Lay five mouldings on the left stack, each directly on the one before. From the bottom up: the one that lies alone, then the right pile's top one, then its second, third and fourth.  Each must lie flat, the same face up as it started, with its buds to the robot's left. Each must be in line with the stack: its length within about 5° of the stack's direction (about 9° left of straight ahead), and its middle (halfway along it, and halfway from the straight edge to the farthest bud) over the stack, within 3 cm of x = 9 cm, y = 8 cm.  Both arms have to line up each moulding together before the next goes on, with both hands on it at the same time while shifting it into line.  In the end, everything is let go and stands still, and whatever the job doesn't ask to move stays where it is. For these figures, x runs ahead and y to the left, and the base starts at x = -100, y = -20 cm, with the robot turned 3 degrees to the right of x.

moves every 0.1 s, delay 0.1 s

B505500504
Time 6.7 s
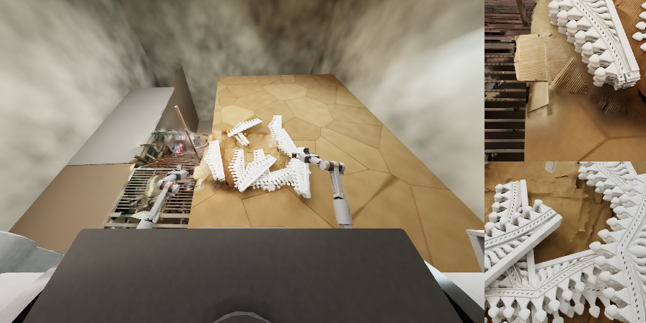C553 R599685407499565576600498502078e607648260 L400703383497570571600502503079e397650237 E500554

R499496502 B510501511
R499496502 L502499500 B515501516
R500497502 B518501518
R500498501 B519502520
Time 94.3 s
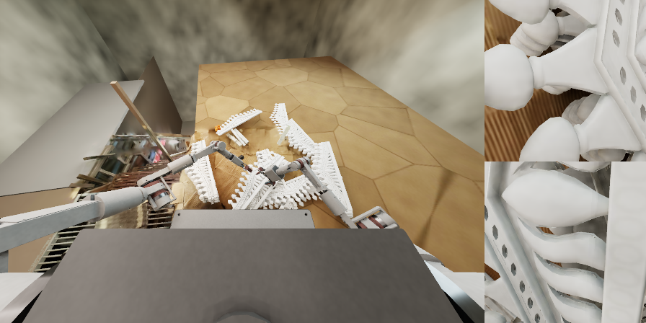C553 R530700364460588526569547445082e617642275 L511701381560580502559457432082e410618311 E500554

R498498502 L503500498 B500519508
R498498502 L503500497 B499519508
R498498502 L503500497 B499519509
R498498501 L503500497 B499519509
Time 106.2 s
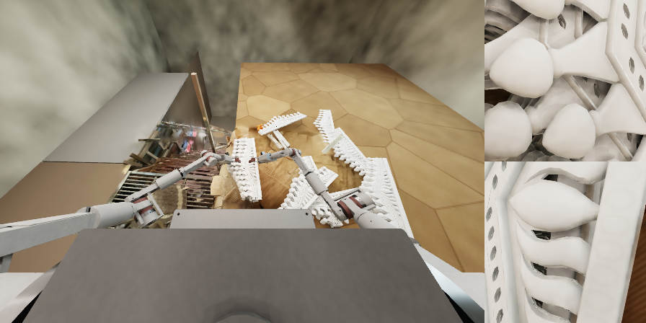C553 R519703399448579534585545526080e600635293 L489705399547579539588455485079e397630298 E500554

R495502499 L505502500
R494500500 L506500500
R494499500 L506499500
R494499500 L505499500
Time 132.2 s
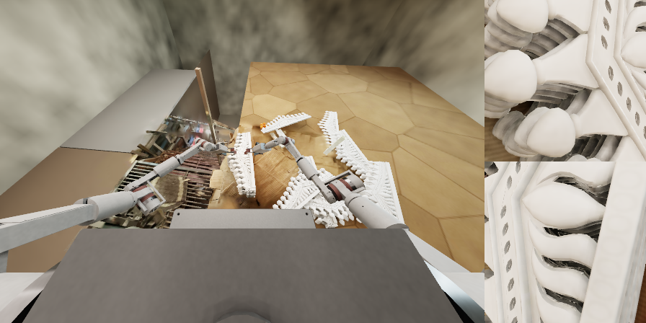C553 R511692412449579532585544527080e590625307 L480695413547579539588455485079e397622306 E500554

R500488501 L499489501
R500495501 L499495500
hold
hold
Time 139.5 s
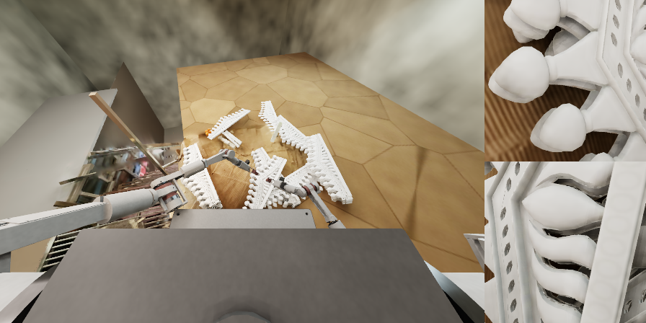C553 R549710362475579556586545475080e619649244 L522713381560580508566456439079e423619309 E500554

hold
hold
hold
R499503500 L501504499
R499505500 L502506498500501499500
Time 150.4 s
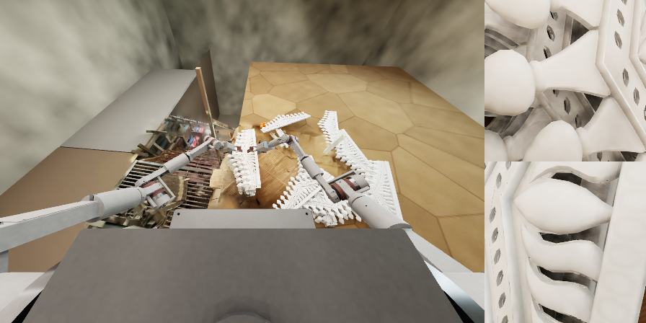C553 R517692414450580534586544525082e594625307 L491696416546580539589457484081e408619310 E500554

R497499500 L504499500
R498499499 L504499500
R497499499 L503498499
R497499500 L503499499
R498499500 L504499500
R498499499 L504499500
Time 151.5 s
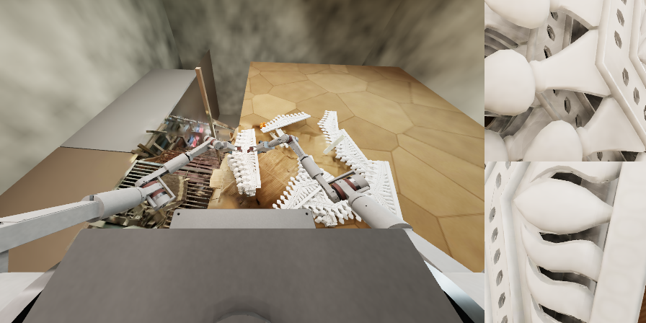C553 R516692414450580534586544525082e594624307 L491696416546580539589457484081e408619310 E500554

R497499499 L504499500
R498501500 L504500500500499499500
R498503500 L504502500
R497506501499499501500 L503505500499499499500
R497508501499498501500 L503507500
R498507502 L502507501499499499500
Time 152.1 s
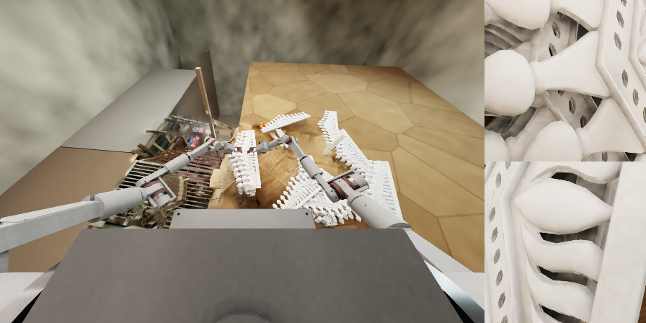C553 R517695414449580533586544526082e593624308 L491698416545580539589457486081e409619310 E500554

R499508501499499500500 L501507501
R497505500 L498504500
R497502500 L494503499
R493501499 L492501500
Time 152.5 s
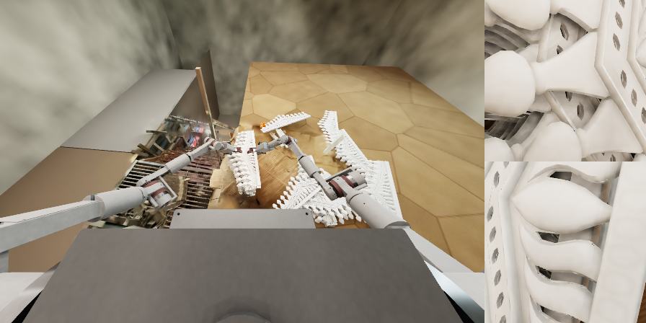C553 R516697415449580532586545526082e591622309 L490699417546580539589456486081e409619310 E500554

R489500499 L491500500
R488500499 L490500500
R488500499 L490501499
R488500499 L490500499
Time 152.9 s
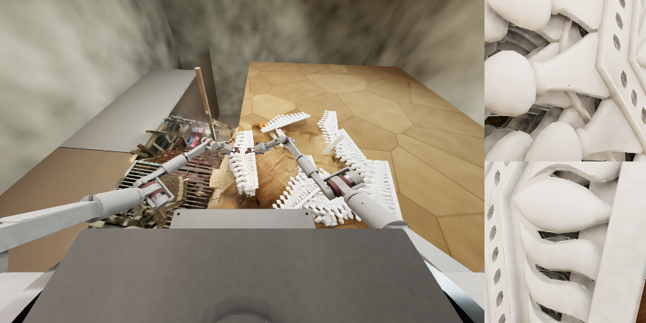C553 R511697415448580532585545526081e588622309 L486699417546580539589456486081e405620309 E500554

R488500499 L490500499
R491500499 L493501500
R494500499 L496500500
R499501500 L497501499
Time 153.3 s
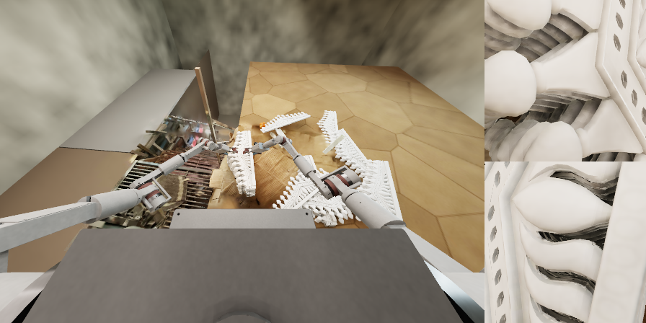C553 R508697414448580532585545526081e586621310 L482699416546580539589456486081e402621308 E500554

R503502500 L497502499
R506500500 L495500499
R508498500 L492498500
R507491501 L493491500
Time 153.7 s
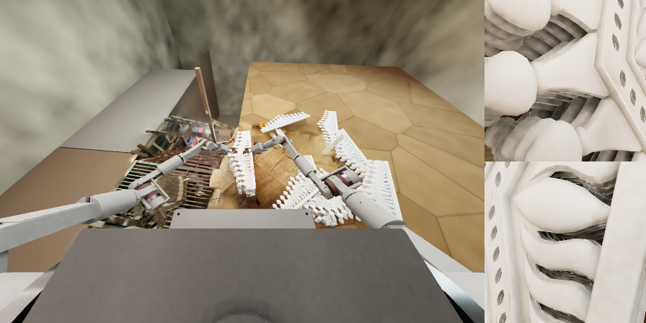C553 R509696414448579531585545527080e587622310 L481699416547579539588455486079e400621308 E500554

R507486501 L493487500
R504481501501500500500e504504497 L496482500
R502478501e503504497 L498478500501499500500
R500483500 L499482500
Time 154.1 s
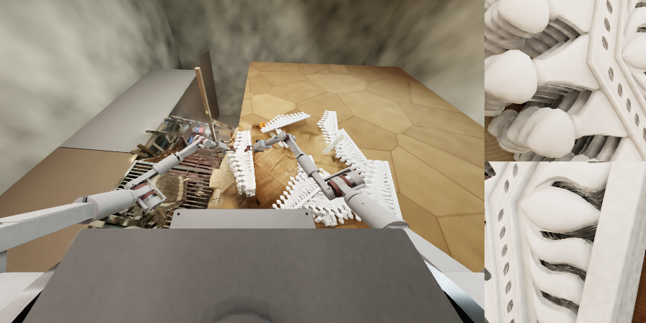C553 R511688414448579531585545527080e590622309 L479691416547579540588455487079e397620308 E500554

R500489500501500500500 L500489500e492497503
R500495500 L500495500e495497503
hold
hold
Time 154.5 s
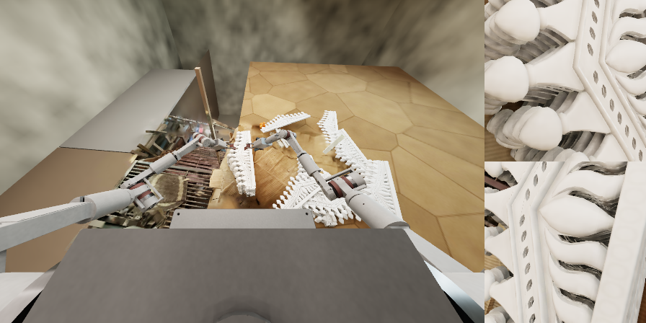C553 R511685414448579532585545528080e590623309 L479688415547579540588455487079e395620308 E500554

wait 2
B501500494
B502499489
B502498484
B503497482
B503496480
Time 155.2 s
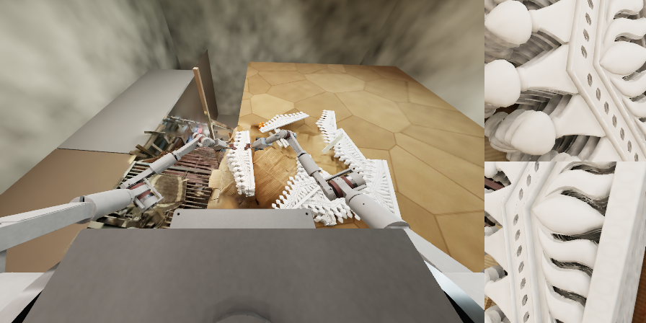C553 R511685414448579532585545528080e590623309 L479688415546579540588455487079e395620308 E500554

B503496479
B503495479
B503495479
B504495479
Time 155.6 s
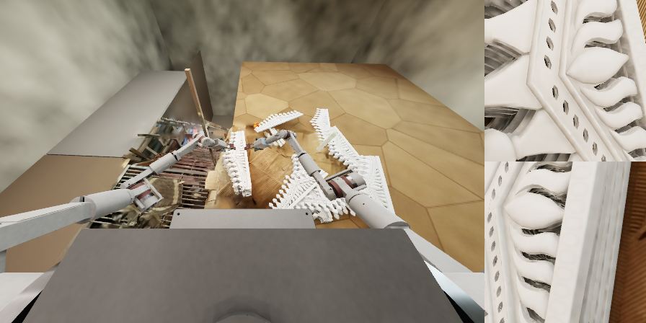C553 R511685414448579532585545528080e590623309 L479688415546579540588455487079e395620308 E500554

B504496479
B504496479
B503496479
B503495479
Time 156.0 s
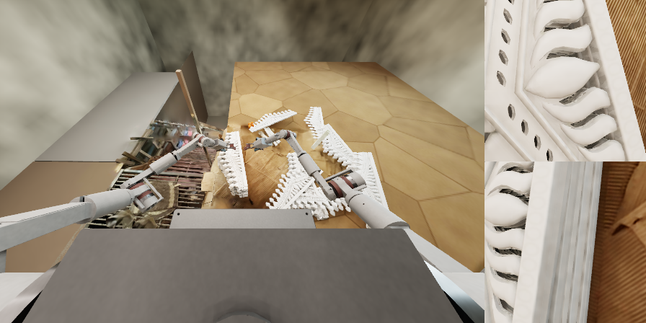C553 R511685414448579532585545528080e590623309 L479688415546579540588455487079e395620308 E500554

B503495479
B503495479
B503496479
B503496479
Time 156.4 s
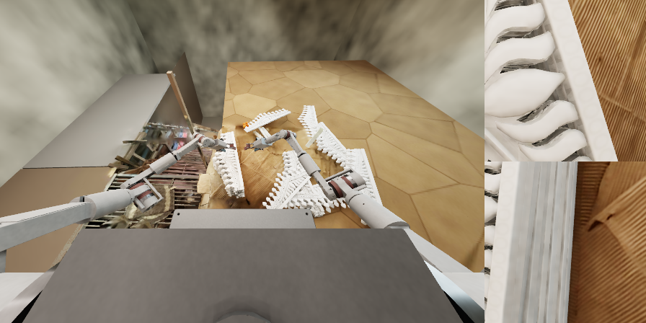C553 R511685414448579532585545528080e590623309 L479688415546579540588455487079e395620308 E500554

B503496479
B504495479
B504495479
B504495479
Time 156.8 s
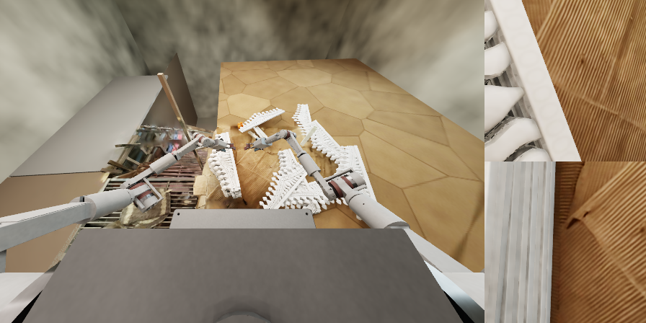C553 R511685414448579532585545528080e590623309 L479688415546579540588455487079e395620308 E500554

B503496479
B503496479
B503496479
B503495479
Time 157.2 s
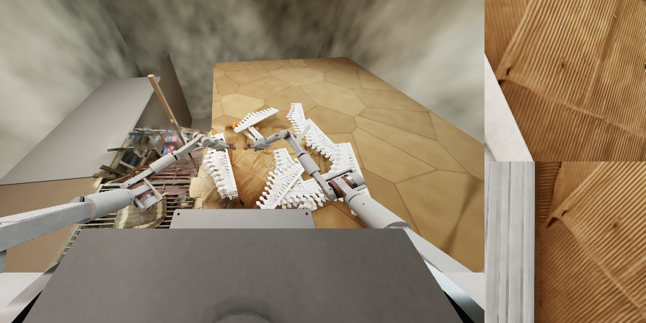C553 R511685414448579532585545528080e590623309 L479688415546579540588455487079e395620308 E500554

B503495479
B504495479
B504496479
B504496479
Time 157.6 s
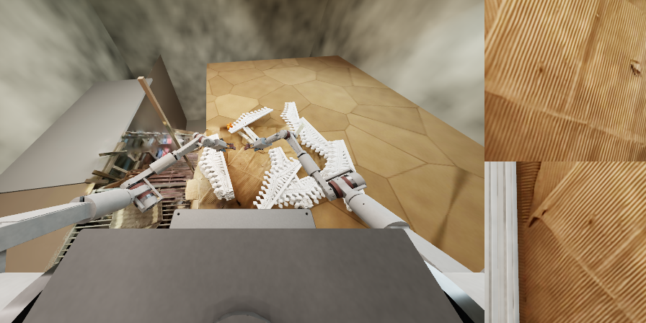C553 R511685414448579532585545528080e590623309 L479688415546579540588455487079e395620308 E500554

B503496479
B503496479
B503496479
B504495479
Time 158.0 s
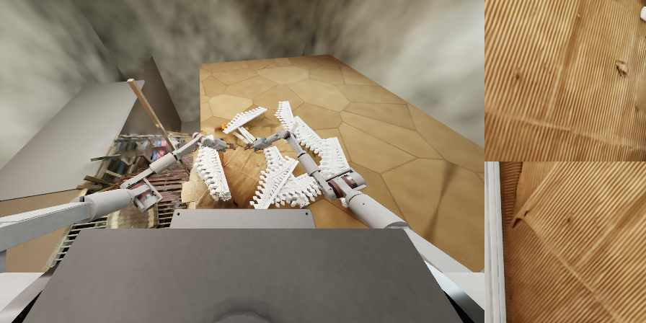C553 R511685414448579532585545528080e590623309 L479688415546579540588455487079e395620308 E500554

B504495479
B504495479
B503496479
B503496479
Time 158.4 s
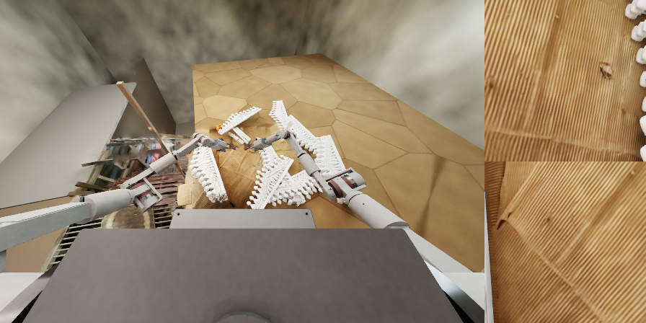C553 R511685414448579532585545528080e590623309 L479688415546579540588455487079e395620308 E500554

B503496479
B504496479
B504496479
B504496479
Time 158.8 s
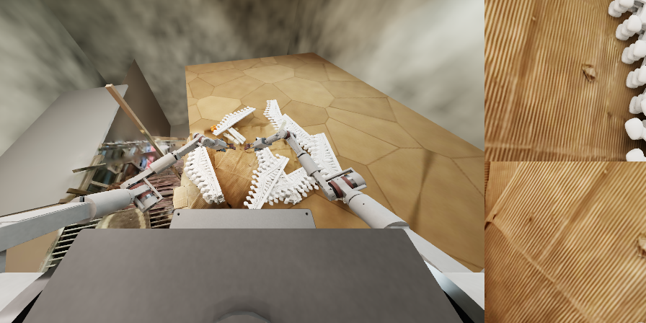C553 R511685414448579532585545528080e590623309 L479688415546579540588455487079e395620308 E500554

B504495479
B503495479
B503495479
B503496479
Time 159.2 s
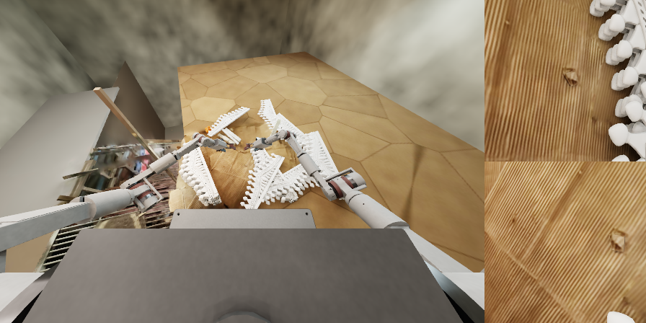C553 R511685414448579532585545528080e590623309 L479688415546579540588455487079e395620308 E500554

B504496479
B504496479
B504496479
B503497485
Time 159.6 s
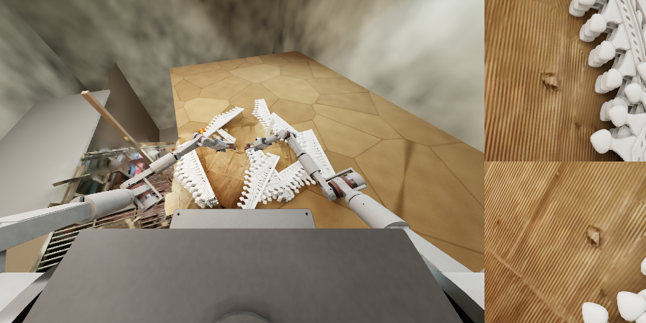C553 R511685414448579532585545528080e590623309 L479688415546579540588455487079e394620307 E500554

B502498491
hold
hold
hold
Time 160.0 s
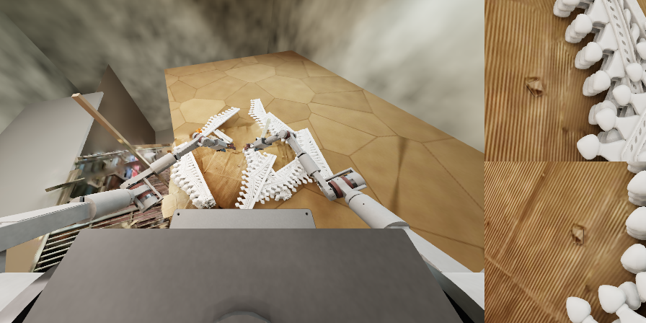C553 R511685414448579532585545528080e590623309 L479688415546579540588455487079e395620308 E500554

hold
hold
R503502496500501500500 L503503498501502500500
R505505491500503500500 L506505495501504500500
R513515476500508500500 L514513485500509500500
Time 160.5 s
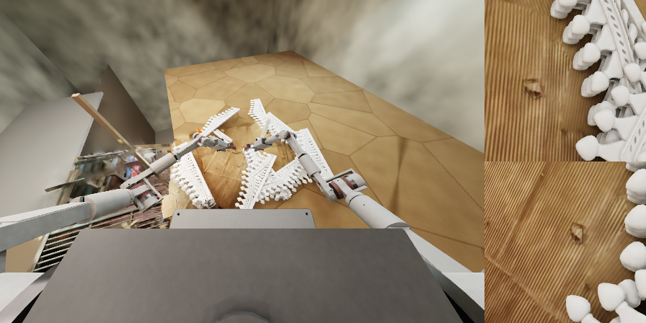C553 R512686412449579533586545525080e593627304 L480688415548579539588455484079e395620308 E500554

R520522462500513500500 L522520477500513501500
R524527454500515500500 L526524473500515501500
R525528452500516500500 L529525472500516500500
R525530450500516499500 L528525472499516500500
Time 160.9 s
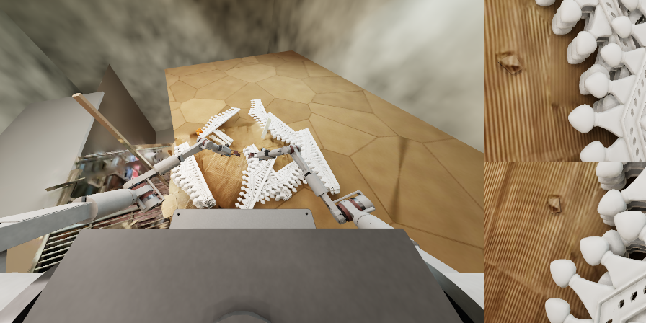C553 R522695395458579545589545505080e601639285 L491698404555579528582456464079e399620308 E500554

R524529449500515499500 L528525471500516500500
R523528452500514500500 L527524473500515500500
R522528455500514500500 L526525474499514500500
R514527469500509500500 L518523484500509500500
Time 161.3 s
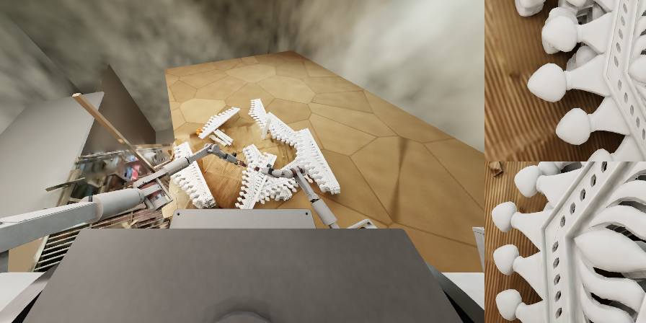C553 R532707376470579554588544484080e606648263 L503710391559579513571456445079e408620309 E500554

R505525483499504500500e504503483 L510522492500504500500
R503516494e503501496 L504515496
R501508499 L502507498
R500504500 L500503500
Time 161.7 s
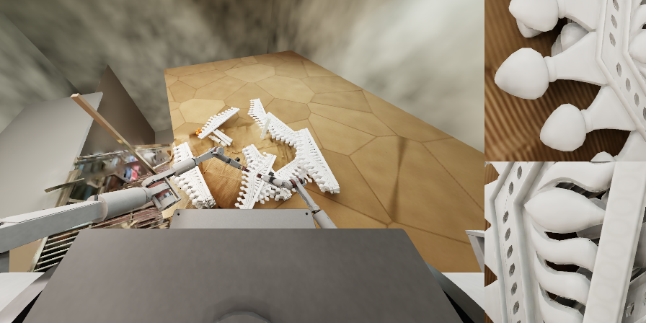C553 R534713372472579555587545480080e607649255 L506716389560579511569456442079e415619310 E500554

hold
hold
hold
Re512498507
Re524495516
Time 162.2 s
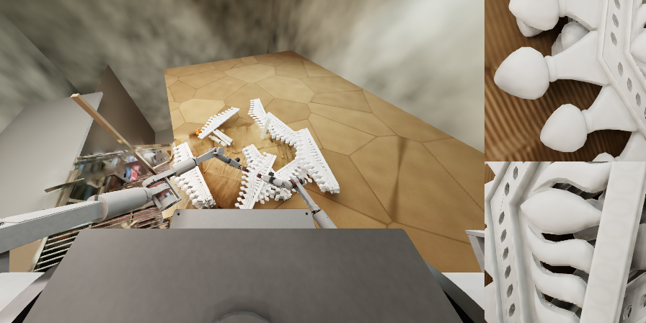C553 R534714372472579554587545480080e609649257 L506716389560579511569456443079e415619310 E500554

Re527492520
Re528490523
Re530488526
R502502499e532485529
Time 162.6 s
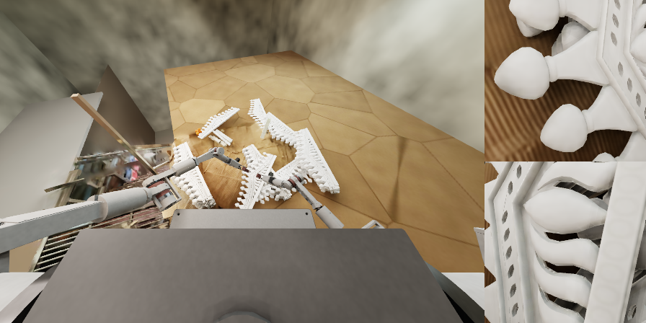C553 R533713372472579555587545481080e617646264 L506716389560579511569456443079e415619310 E500554

R503504498e532483531
R505504498e528484528
R505504498
R504504498
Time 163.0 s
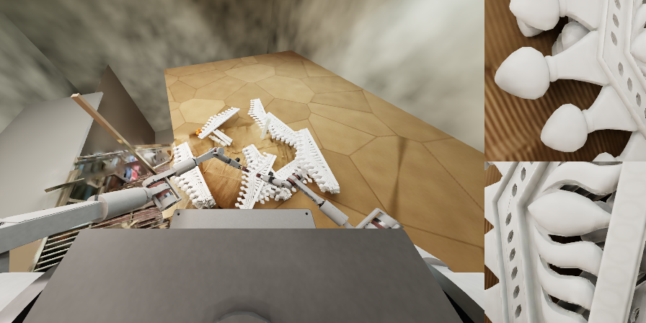C553 R534713373472579555588544481080e623643271 L506716389560579511569456443079e415619310 E500554

R503503498
R502502499
R501502499
hold
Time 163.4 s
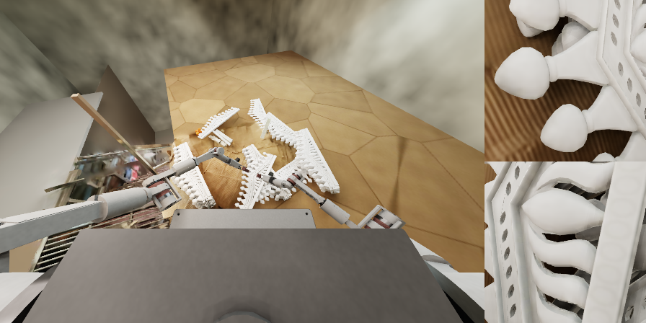C553 R534714372472579555587544481080e625641273 L506716389560579511569456443079e415619310 E500554

hold
hold
R499503500 L501504500
R498506500 L502507499
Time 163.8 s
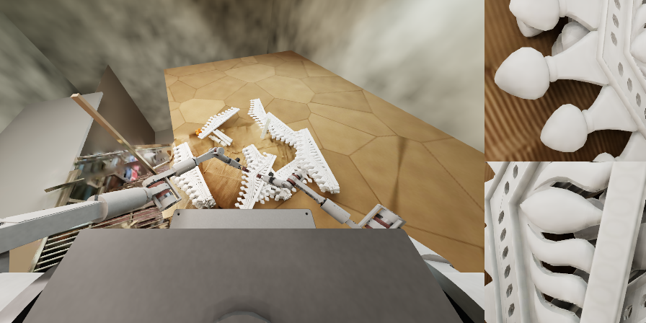C553 R534714372472579555587545481080e625641273 L506717389560579511569456442079e416619310 E500554

R497510500 L504510498
R496513500500501501500 L505513498499499500500
R497511500 L504510498
R498508500 L502507499
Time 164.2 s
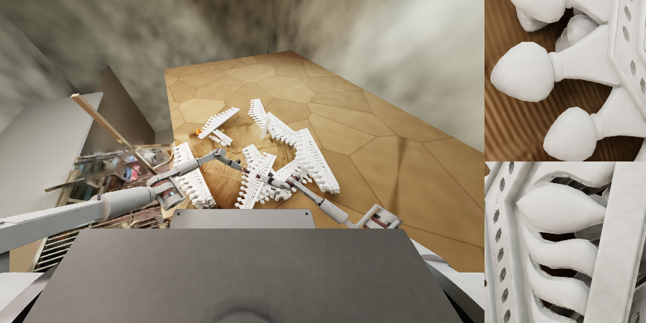C553 R533718373472578555587545480080e623642273 L507721388560580511569456443079e420618311 E500554

R497505501 L503504499
R496503501e492504497 L504502498
R495500502e492504497 L505500497
R494499502 L506499497
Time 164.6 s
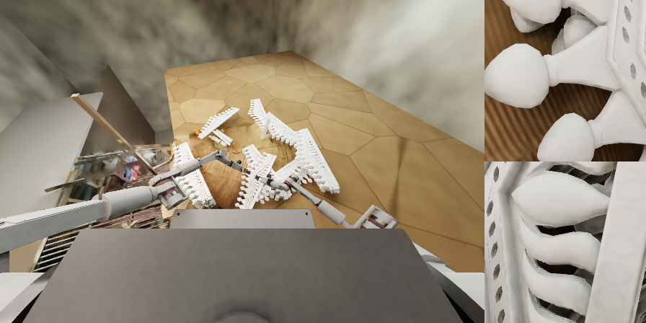C553 R531720372472579555587545480080e621643273 L508722388560579511570456444079e421617311 E500554

R494498503 L507498497e497498503
R493497503 L506497497e496499503
R494493503 L503494497
R496490502 L504490497
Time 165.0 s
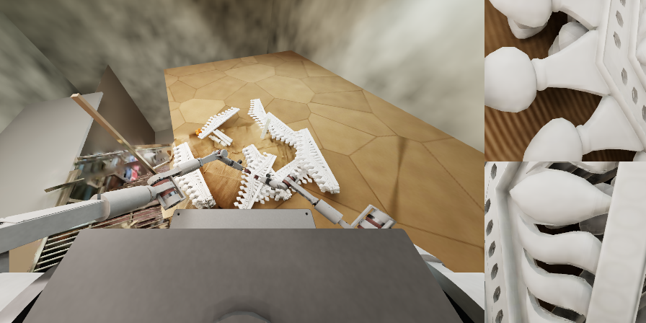C553 R531719373473580554587544479081e620643273 L509720388559580512570457443080e419617311 E500554

R497476502 L503478498
R497465501 L503467498
R497459502 L502462499
R497457502 L502460499
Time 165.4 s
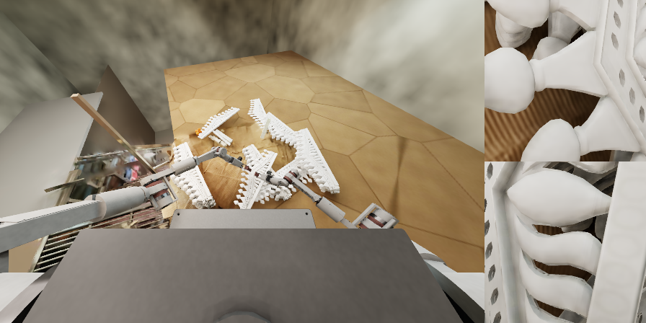C553 R531707373474580554587543478081e621641275 L510708388559580512570457444081e411618311 E500554

R497456502 L502458499e488503498
R497456502 L502458499e492504497
R497466502 L504469499
R497477502 L503480499
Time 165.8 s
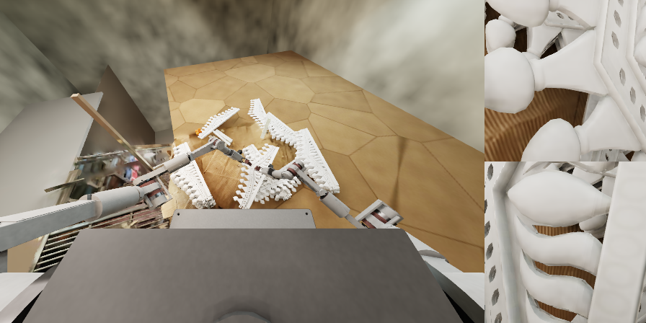C553 R530691373474580554587543478081e623640279 L509692389559580512570457443081e406618311 E500554

R497489501 L502490498
R497496502 L502497498
R498498501 L503499498
R498498500 L503500498
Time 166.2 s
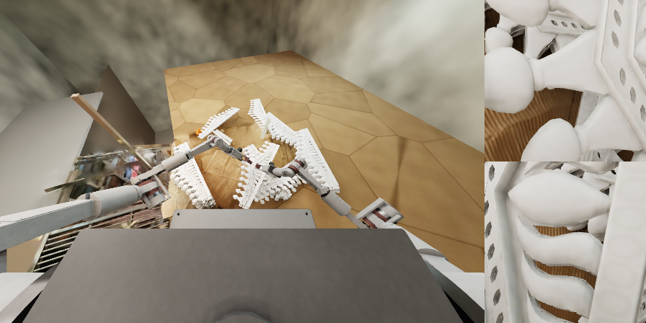C553 R530688374474580554587544478081e622639281 L509689389559580512570457443081e404617312 E500554

R497499500 L503500497
R497499501 L503499498
R497498501 L503500498
R498498500 L503500497
R498499500 L503499498
R498499501 L503500498
R498499501 L503500498
R497498500 L503499498
R497498500 L503499498
R497499501 L503500498 B503502505
R498499501 L503500498 B506505511
R498499500 L503499498 B509508516
R497499500 L504499497 B510510519
R497498501 L503500498 B510511521
R498498501 L503500498 B510511521
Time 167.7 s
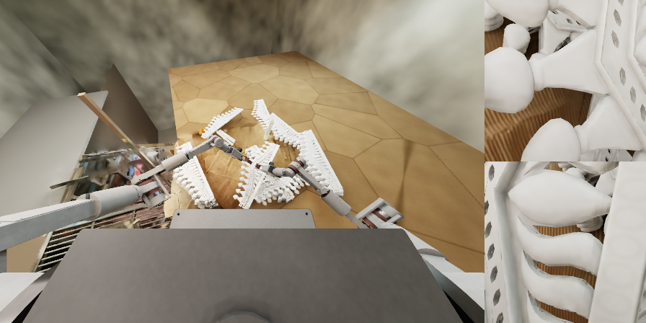C553 R530688374474580554587544478081e623639280 L509689389559580512570457443081e405617312 E500554

R497499500 L503500498 B510511521
R497499500 L503499498 B510512521
R498498501 L503499497 B510512521
R498498501 L503500498 B510512521
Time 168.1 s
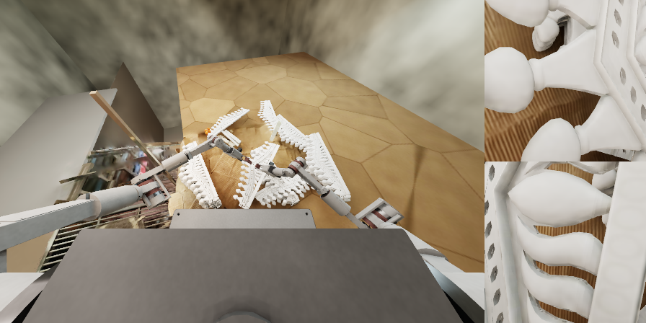C553 R530688374474580554587544478081e623639280 L509689389559580512570457443081e405617312 E500554

R497499500 L503500498 B510512521
R497499500 L503499497 B510511521
R498498501 L503499498 B510511521
R498499500 L503500498 B510511521
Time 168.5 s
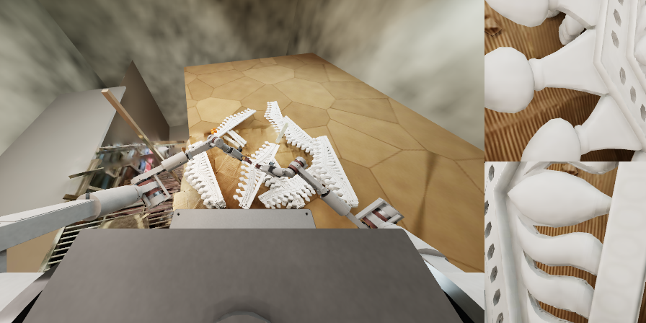C553 R530688374474580554587544478081e623639280 L509689389559580512570457443081e405617312 E500554

R497499500 L504500498 B510511521
R497498501 L504499498 B510511521
R498499500 L503499498 B510511521
R498499501 L503500498 B510512521
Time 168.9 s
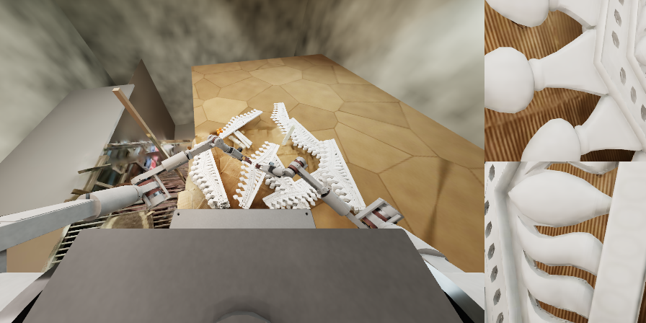C553 R530688374474580554587544478081e623639280 L509689389559580512570457443081e405617312 E500554

R497499501 L503500497 B510512521
R497498500 L503499497 B510512521
R498498500 L503499498 B510511521
R498498501 L503500498 B510511521
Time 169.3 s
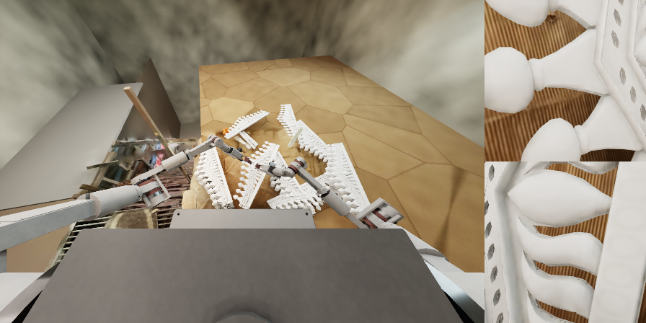C553 R530688374474580554587544478081e623639280 L509689389559580512570457443081e405617312 E500554

R497499501 L503500498 B510511522
R497499500 L503500498 B510511522
R497498500 L503499498 B510512522
R497498500 L503499498 B507509516
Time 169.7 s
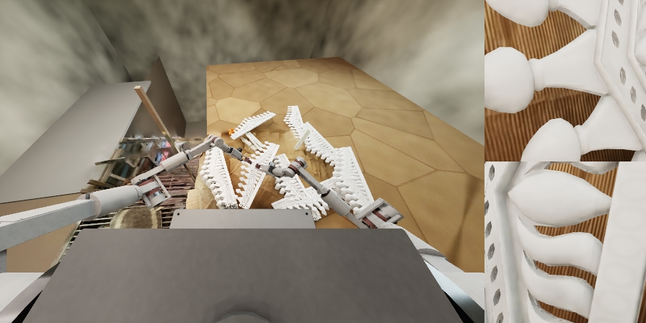C553 R530688374474580554587544478081e623639279 L509689389559580512570457443081e405617312 E500554

R498499501 L503500497 B505506510
R498499501 L503500498
R497499500 L503499498
R497498500 L503499498
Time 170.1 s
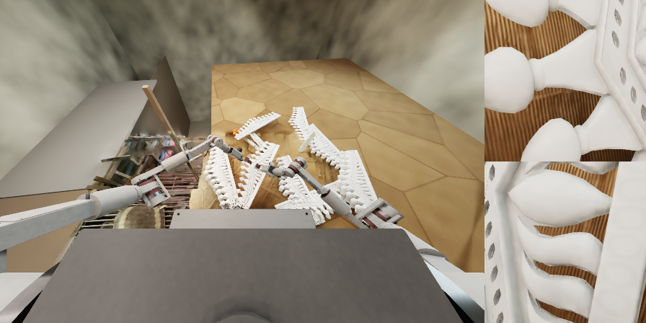C553 R530688374474580554587544478081e623639280 L509689389559580512570457443081e405617312 E500554

R498498500 L503500498
R498499501 L504500498
R498499501 L503499498
R497499500 L503499498
R497498501 L503499498
R496498501500498501500 L501500497
R494499501 L499500497499499499500
R487499503501495500500 L490500497499495499500
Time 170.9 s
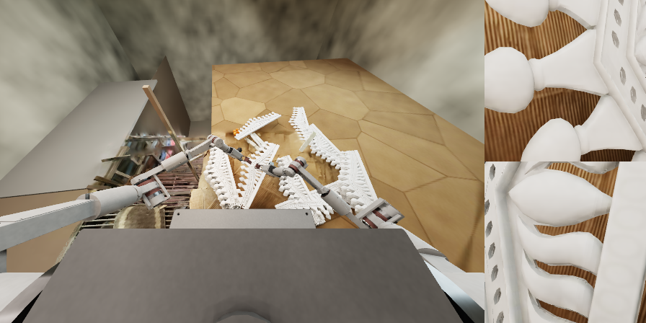C553 R530688374473580554587544479081e622638281 L508689388559580512571457444081e403619310 E500554

R479499503500492500500 L483500497500492500500e484517483
R476500504500491500500 L478502495500492500500e482519480
R475499505501490500500 L477502495499491499500
R474499504501490500500 L476502495499490499500
